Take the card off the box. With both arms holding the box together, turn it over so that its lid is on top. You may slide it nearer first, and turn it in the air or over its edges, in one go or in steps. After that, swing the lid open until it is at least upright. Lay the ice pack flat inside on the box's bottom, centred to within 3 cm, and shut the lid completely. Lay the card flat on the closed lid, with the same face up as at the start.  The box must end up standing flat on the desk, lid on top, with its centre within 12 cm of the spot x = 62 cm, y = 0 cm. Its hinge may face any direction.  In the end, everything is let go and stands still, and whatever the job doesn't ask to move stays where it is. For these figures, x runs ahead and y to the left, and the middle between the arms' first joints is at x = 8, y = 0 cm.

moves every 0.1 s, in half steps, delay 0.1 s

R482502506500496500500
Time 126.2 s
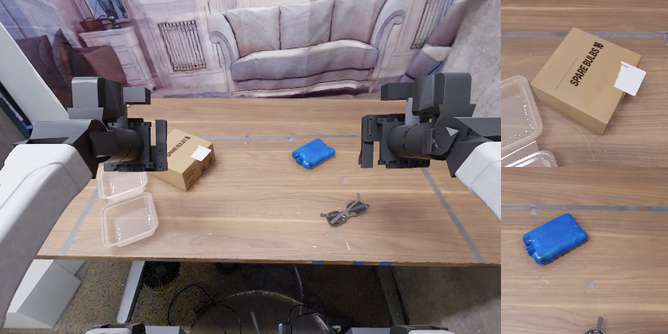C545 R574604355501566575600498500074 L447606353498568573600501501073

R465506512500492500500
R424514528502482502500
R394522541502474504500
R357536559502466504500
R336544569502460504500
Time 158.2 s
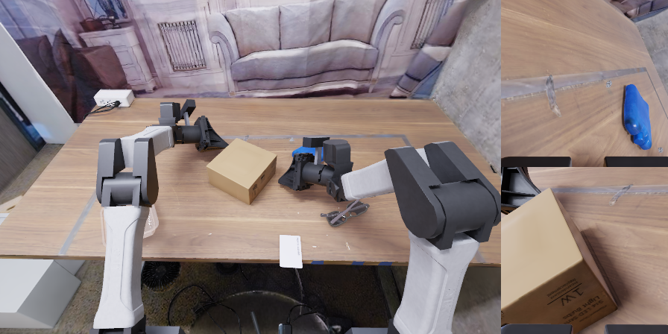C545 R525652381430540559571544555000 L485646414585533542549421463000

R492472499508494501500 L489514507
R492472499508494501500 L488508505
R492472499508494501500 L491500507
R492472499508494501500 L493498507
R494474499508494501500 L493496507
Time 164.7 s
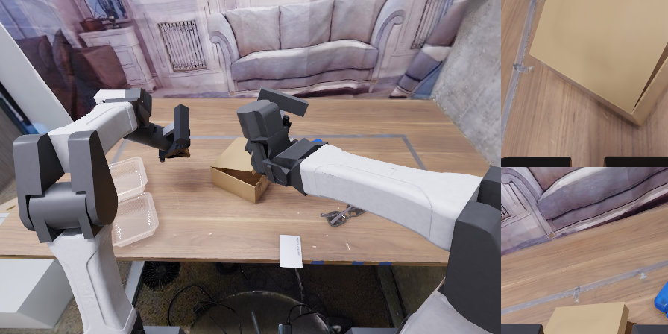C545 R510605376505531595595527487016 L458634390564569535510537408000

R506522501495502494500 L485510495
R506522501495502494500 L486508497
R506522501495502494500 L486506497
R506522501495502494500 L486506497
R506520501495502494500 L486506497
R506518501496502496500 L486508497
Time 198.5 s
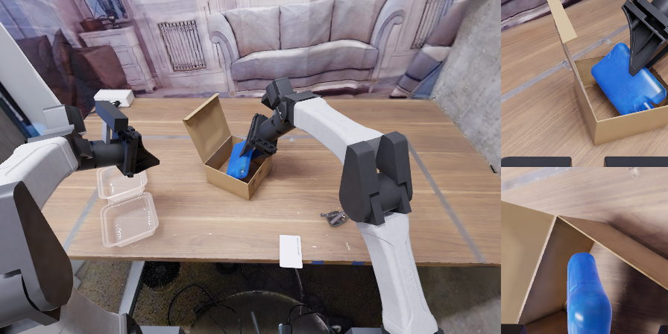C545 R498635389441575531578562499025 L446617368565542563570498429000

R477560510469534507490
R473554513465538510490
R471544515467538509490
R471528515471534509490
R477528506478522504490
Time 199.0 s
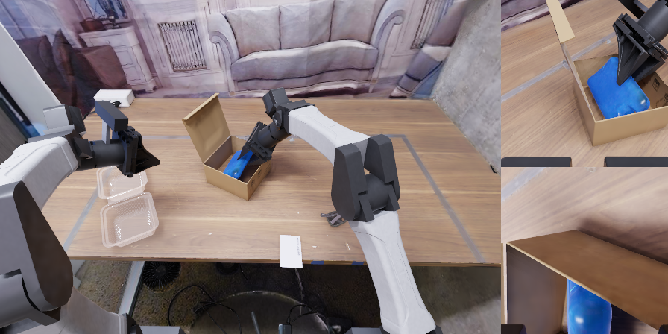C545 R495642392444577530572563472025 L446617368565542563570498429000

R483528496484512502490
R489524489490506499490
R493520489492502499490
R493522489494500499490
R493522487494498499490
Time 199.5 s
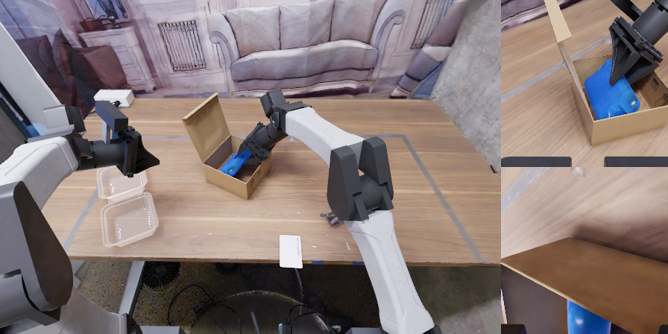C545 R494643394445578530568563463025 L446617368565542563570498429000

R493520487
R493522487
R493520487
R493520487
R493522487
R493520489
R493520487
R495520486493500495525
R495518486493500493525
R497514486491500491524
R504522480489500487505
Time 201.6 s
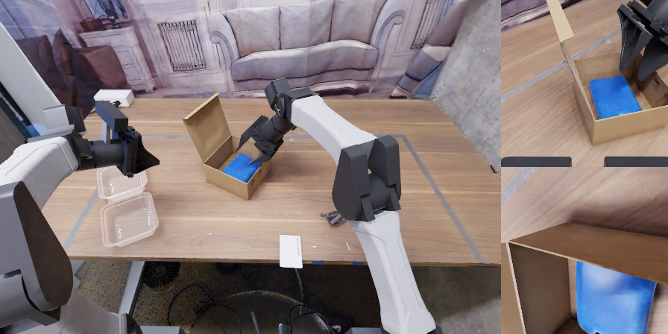C545 R499632389447580528568559457051 L446617368565542563570498429000

R575426462521492514523
R608462451520490500523
R632490429522488480513
R638502414524488463500
R590510378531484449500
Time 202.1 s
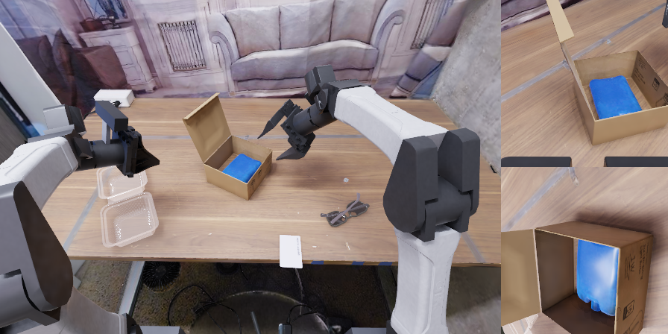C545 R518619380444575536565566463075 L446617368565542563570498429000

R546516357536482436500
R516538319537480426500
R507554304536482420500
R521574307536488420500
R535582324534496420500
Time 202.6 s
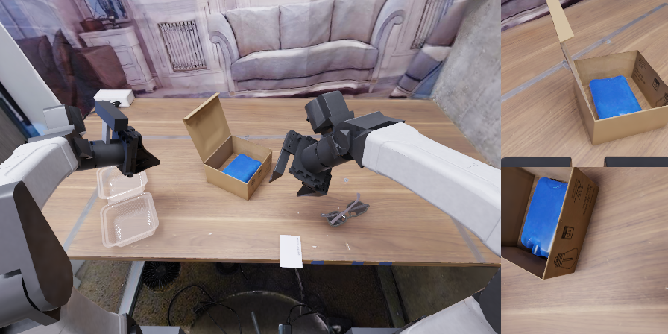C545 R523622344467582546589543486074 L446617368565542563570498429000

R543602347533502426500
R544616361531508433500
R551632388525514445500
R552632412522516458500
R549616469518520474500
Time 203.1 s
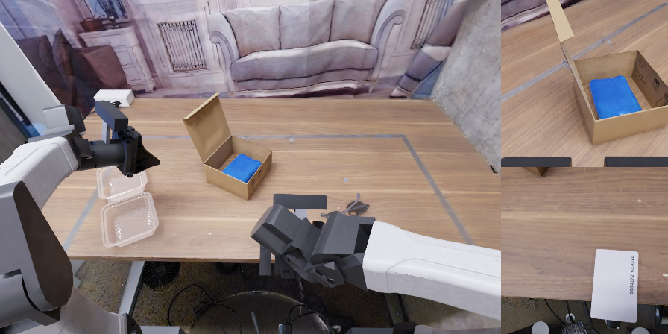C545 R522641310492582557600508502074 L446617368565542563570498429000

R537606506515518486500
R523580530512514497500
R509562533510506501500
R505538526508502501500
R505526514506498497500
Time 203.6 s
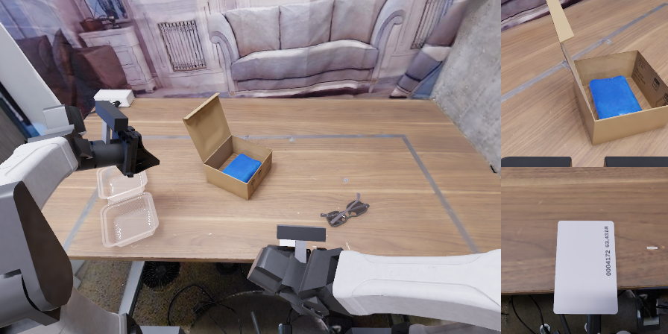C545 R527658309503579561600501493074 L446617368565542563570498429000

R513518505503496494500
R520518498503496490500
R526520495501496488500
R530520495501498486500
R531520493501498486500
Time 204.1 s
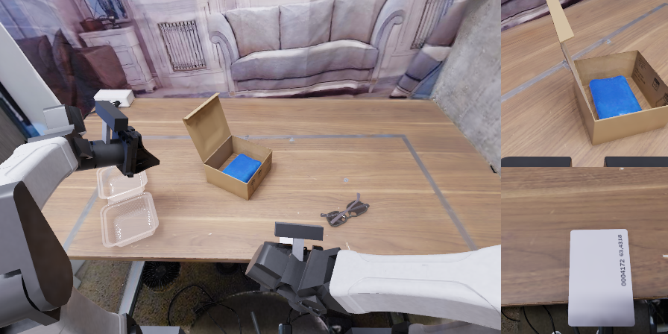C545 R524658311500577563600505493074 L446617368565542563570498429000

R531520493501498486500
R531522493499498486500
R531522491499496486500
R531522491499496486500
R531522491499498486500
R531522491499498486500
R534524495499498486500 L510498523504502496500
R538526496499496486500 L519494546505504493500
R540528502499498486500 L536490597511508487500
R543528506499496486500 L554486639516512482500
R532524517499496486500 L563474669522514480500
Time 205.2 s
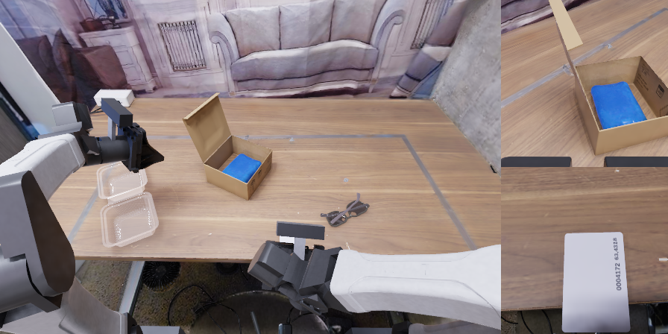C545 R526659312501577564600505492074 L449618375568540562569496427000

R525520528499494488500 L566466674526514479500
R517518530497494488500 L551460646524512481500
R511516529497492490500 L540462615520510484500
R504512516497490492500 L523470564515506488500
R501508506497490494500 L511478533509504491500
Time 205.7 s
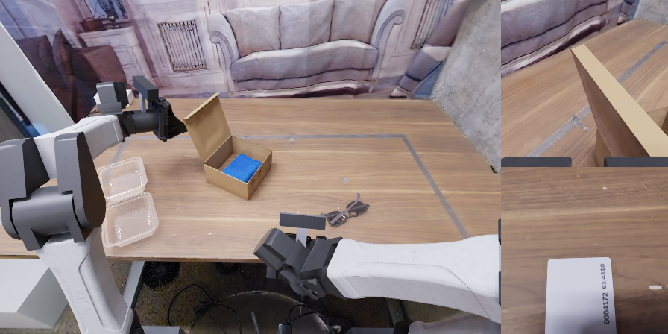C545 R529660319505577564600502491074 L459617403576527560562498422000

R502510498497492494471 L507488513505502493500
R506510495497494494471 L507494509
R508512495497494494485 L505498508
R511512493497496492500 L505502506
R511512493497496492495 L505504506
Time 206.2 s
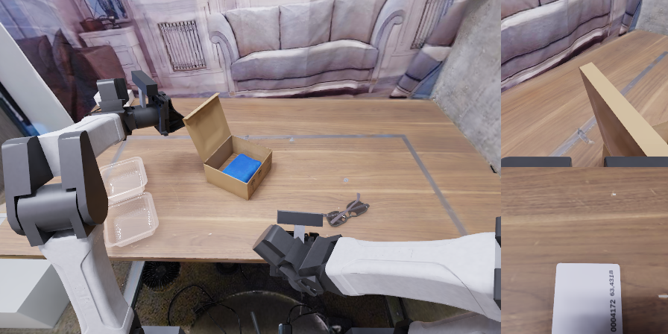C545 R527660320503577564600502493051 L460614405576523561563499422000

R511512493497496492495 L505504506
R511512493497496492505 L504504504
R511512493497496492500 L504504504
R511512493497496492500 L504504504
R511512493497496492500 L504504504
R511512493497496494500 L504504504
R511510493497496494500 L505506506
R511512493495498494500 L502506504
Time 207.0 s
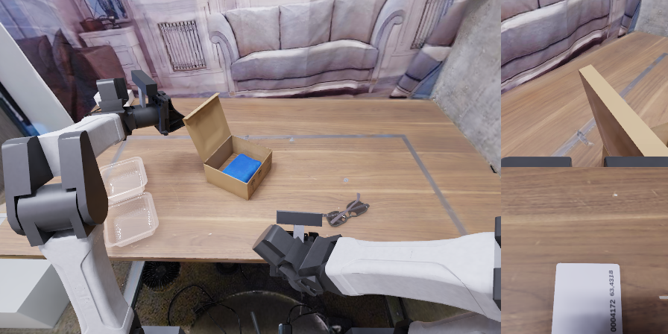C545 R527660320503577564600502494051 L460614405577522560562499422000

R511512493495498494500 L502506504
R511510493 L502502502
R509510493
R511512493
R511512493
R511512493
R511512493
R509510493
R509510493
R509510493
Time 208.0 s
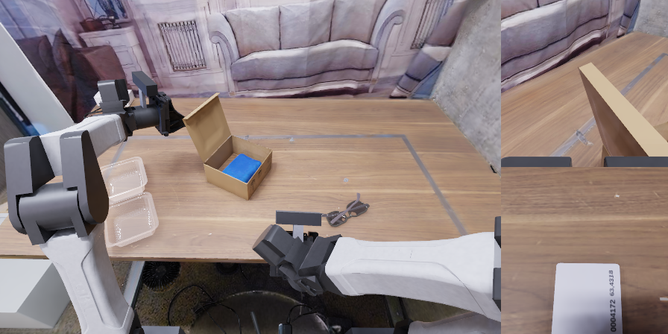C545 R527660320503576564600501495051 L460615405577522560562498421000

R509510493
R509510493
R509510493
R509510493 L502496500
R509510493 L504492500
R509510493 L510488495
R509510493 L515484492
R509510493 L534474480498500504500
R509510493 L549464469499498506500
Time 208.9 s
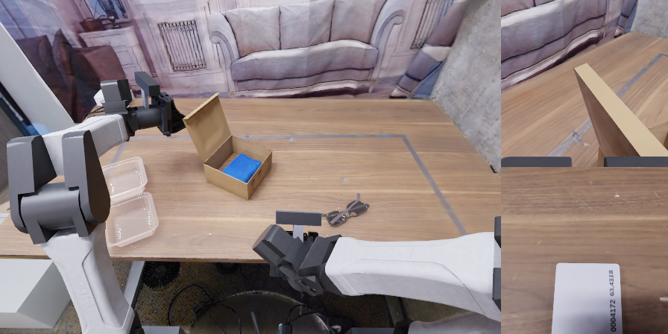C545 R527660320503577564600501495051 L462615405578522559561497421000

R509510493 L570458453495496511500
R509510493 L582454437493494513500
R509510493 L582472436489494515500
R509510493 L574496438485492516500
R509510493 L561526444482490518500
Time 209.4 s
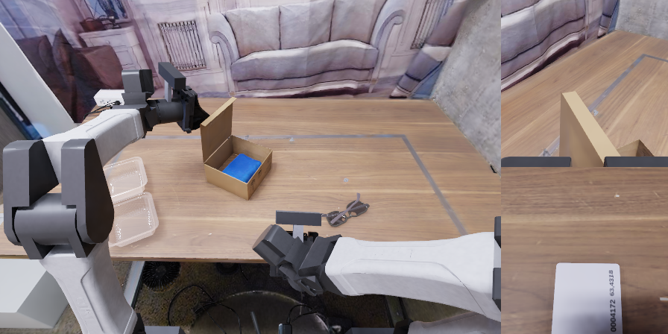C545 R527660320503577564600501495051 L480607398579526556557501418000

R509510493 L551546445478488518500
R509510493 L545558447478488520500
R509510493 L539558450482488520500
R509510493 L532562455484488520500
R509510493 L524562459486488520500
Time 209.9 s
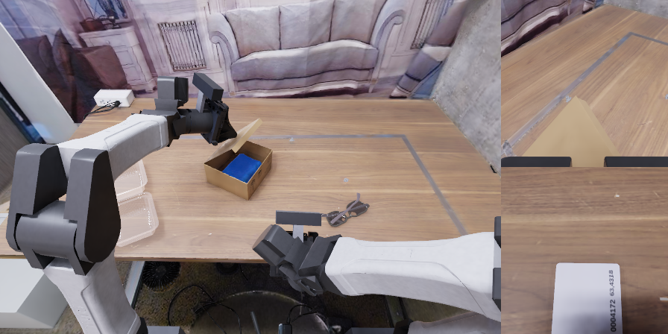C545 R527660320503577564600501495051 L495615389576539552557498418000

R509510493 L515560466488488517500
R509510493 L507558473490488517500
R509500493 L500558478491490515500
R509490493 L498558484493490515500
R510468495496496496500 L495564490493492513500
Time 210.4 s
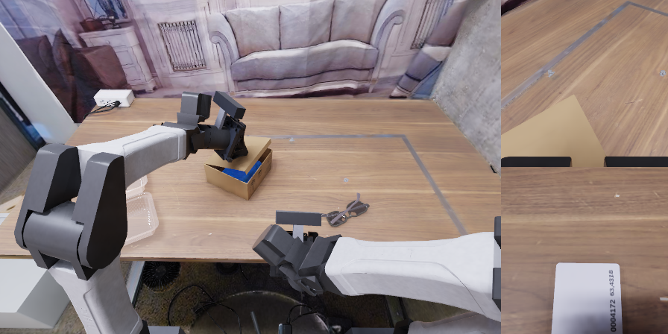C545 R527660320503577564600501495051 L502626383572549550558498419000

R510446495498494496500 L491572493493492513500
R506420499500490500500 L489572495493494511500
R498400502502488502500 L487568493495494511500
R498398504502486502500 L487548495497494508500
R502406502500484500500 L487528495499494506500
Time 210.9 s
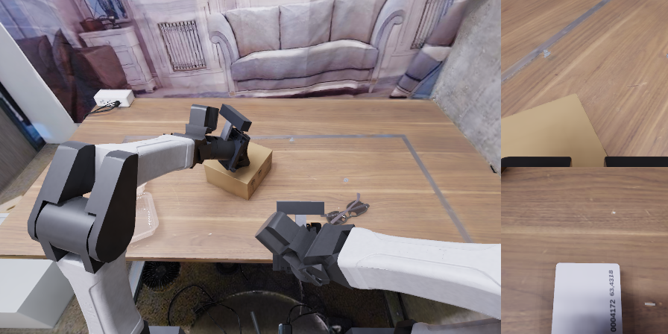C545 R528650320501577563600500499051 L503634383569552550560498420000

R506420503500482498500 L477500486495488509500
R507426505498480496500 L466470479493480509500
R498424516500476498500 L446432467489462511500
R488418525500474500500 L427396455487448511500
R481420534502474500500 L387386435489434511500
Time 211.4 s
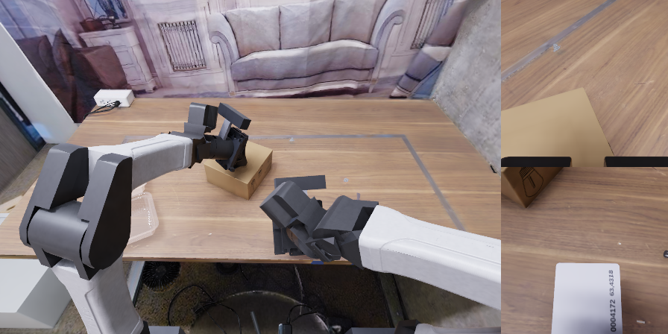C545 R527636324495578562600499509051 L499631381563556554567497425000

R476426541502472500500 L351398418487426511500
R474446543500472498500 L300430391483424512500
R476462543498470496500 L260470369475424515500
R475474547498470496500 L276508376471436513500
R471476553500470498500 L322520387471454511500
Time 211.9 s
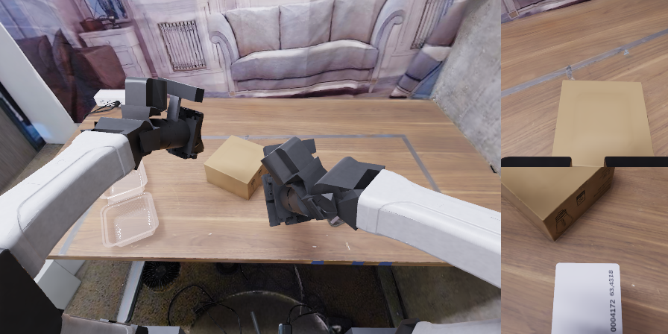C545 R522625334485578561597500524051 L469607367534556575591499459000

R463478568502470500500 L403532419475476509500
R456476581504472504500 L460536442479492506500
R447474596507472505500 L492534459484502504500
R444472604507474505500 L495528466488502505500
R442470606509474505500 L495522472490502505500
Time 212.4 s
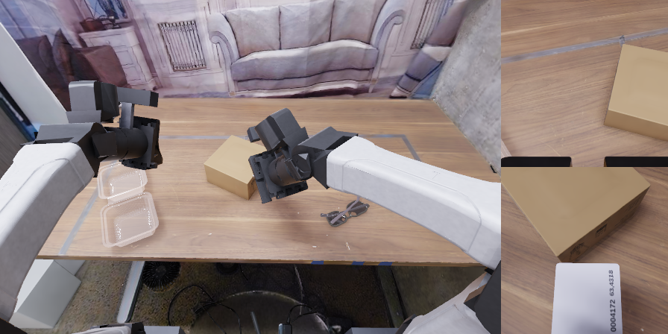C545 R516625349478580555593499538051 L452608359521563575597499475000

R444472606509476505500 L495518474492502505500
R449474596507478505500 L495518474492500503500
R455478589504480504500 L496516476494500503500
R463482572502484502500 L496516476494500503500
R470486559500486500500 L496516476494500503500
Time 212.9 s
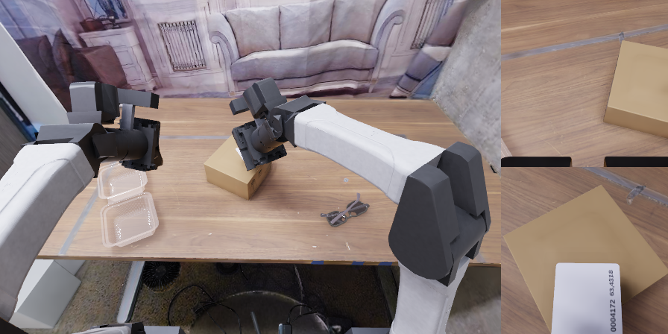C545 R506623372470578555588500548051 L452608358521564574597499474000

R480490536498488498500 L496516476494500503500
R486490523498492498500 L496516476494500503500
R494492505498494498500 L496512480494500503500
R500492496 L495506486
R501492494 L495502494
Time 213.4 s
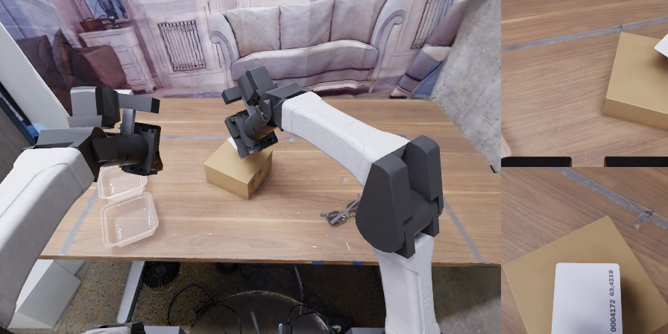C545 R502622380466578553585500553051 L452610356521565573597498474000

R502490496 L496502496
R502490498
R500490498
R500490498
R500488498
R500490498
R500488498
R500488498
R500488498
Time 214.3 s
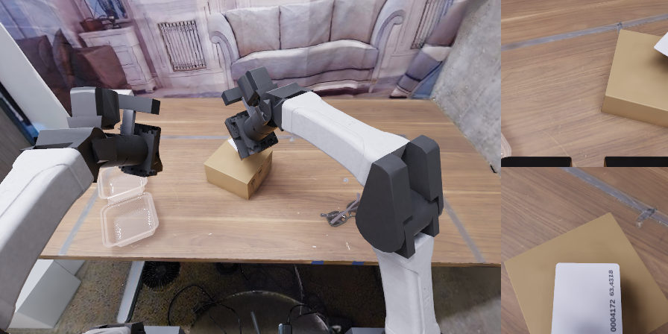C545 R502623379466578552584500554051 L452610355521566572596499473000

R500488498
R493498509
R486506521
R479522532
R478538536
R482548526
R486546521
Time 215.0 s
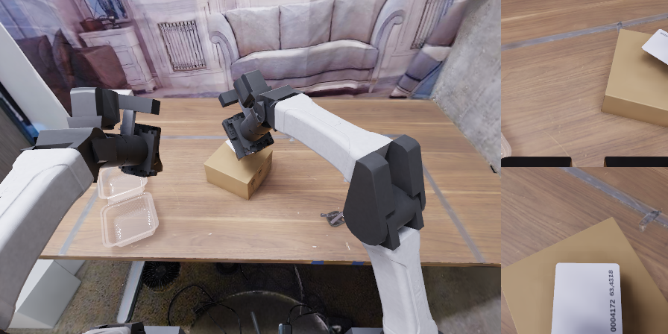C545 R500628383467579551584500554051 L452610355521566572596499473000

R490536517506502503500
R491534513506502503500
R493522511
R495508509
R495502509
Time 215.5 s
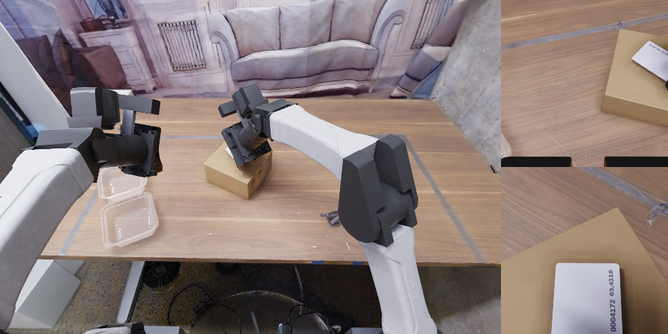C545 R499635385467579551584500554051 L452610355521566572596499473000

R497504506
R498506502
R498506502
R500506502
R500506500
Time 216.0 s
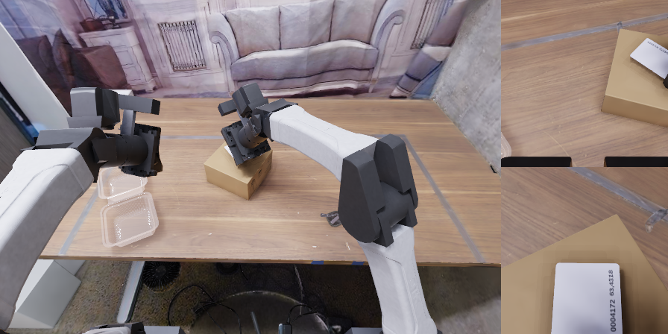C545 R498634386466578552584500554051 L452610355521566572596499473000

R500506502
R500506502
R500506500
R500506500
R500506500
R500506502502502500523
R500506502502504502523
R500502500504508502515
R502500500506512503500
R504478496508516503500
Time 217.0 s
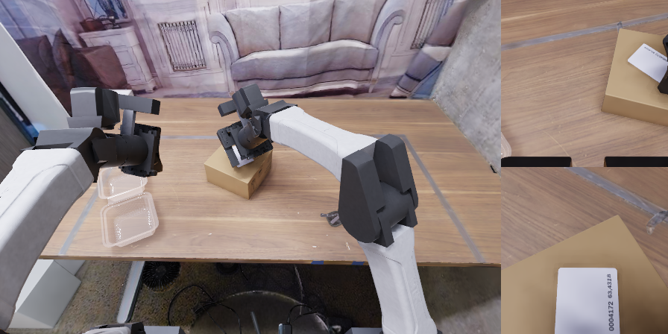C545 R498635386465577553584501554074 L452610355521566572596499473000

R507458491511518505500
R512432483513520505500
R519404472515522507500
R565386443519524508500
R608380417521524510500
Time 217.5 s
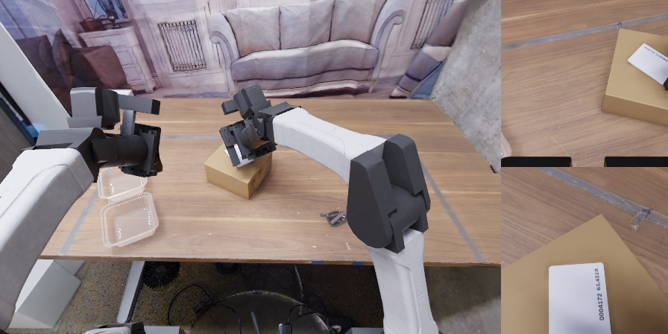C545 R501631384470575559589500546074 L452610355521566572596499473000

R633400404517520508500
R635410424519516510500
R631428441519514510500
R624448435515508507500
R621458424511504505500
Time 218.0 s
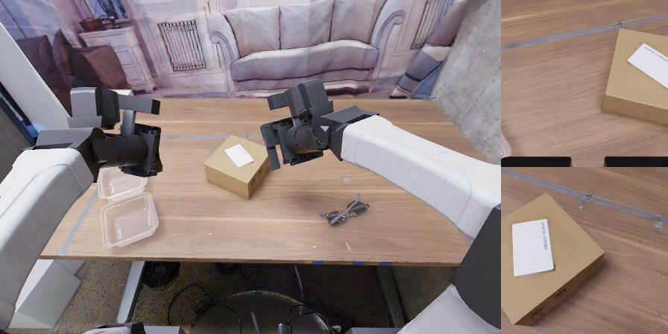C545 R528616366475570567594500535074 L452610355521566572596499473000

R621456420510500503500
R581466442506498503500
R536480462502494500500
R500498480498492500500
R490508483496492498500
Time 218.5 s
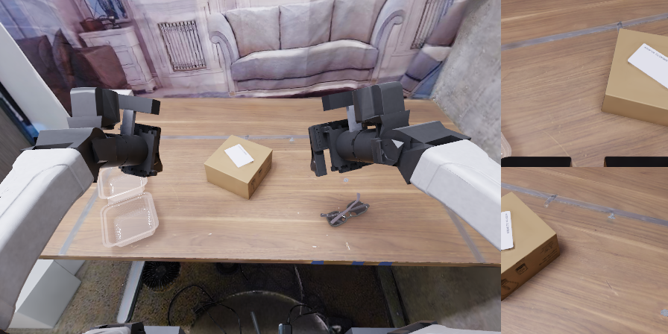C545 R547609357477564573595500530074 L452610355521566572596499473000

R492508485496494498500
R494508484
R494508484
R495508486
R495506486
R495506486
R495506486
R495506486
R495506486
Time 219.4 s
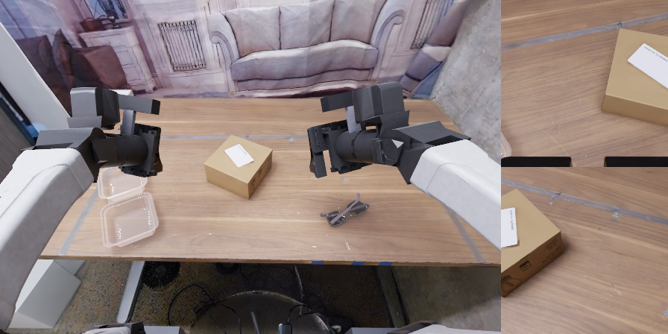C545 R547609357476565572595500532074 L452610355521566572596499473000

R497506488
R499504492
R499502492
R499502494
R499502494
R499500494
R499500494
R499500494
R499500494
R499500494
R500500496
R500500496
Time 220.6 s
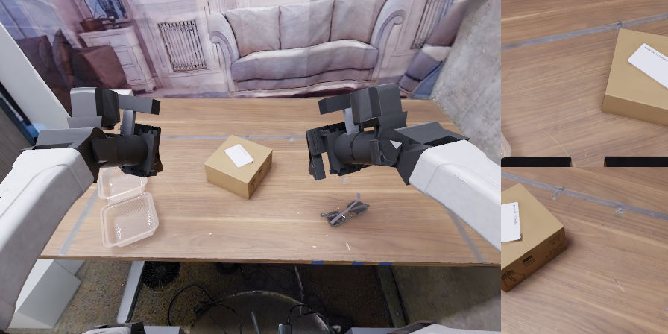C545 R546610355475566571594500533074 L452610355521566572596499473000

R502498498
R502496498
R502494498
R500494498
R500494498
R500494500
R502494500
R502494500
R502494500
R502494500
R502494500
R500494500
R500494498
R500494498
R500496500
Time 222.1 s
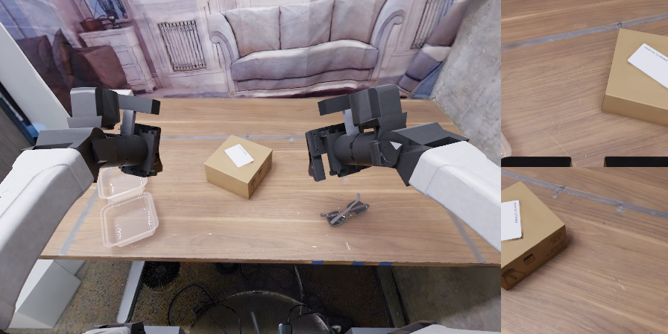C545 R546611355475566570594500533074 L452610355521566572596499473000

done
